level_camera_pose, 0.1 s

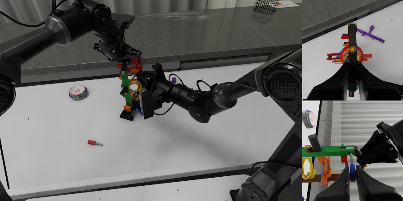R -46 385 504, -72 1 70, -1 -100 0, 7. L -93 355 558, 22 80 56, 93 -1 -36, 12. Camera 582, -3 70 72, 100 4 0
R488596376428501570499400500007 L477589389522580556593499464012

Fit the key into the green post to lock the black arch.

R488596377429501570499400500000 L477589390522580556593499464000
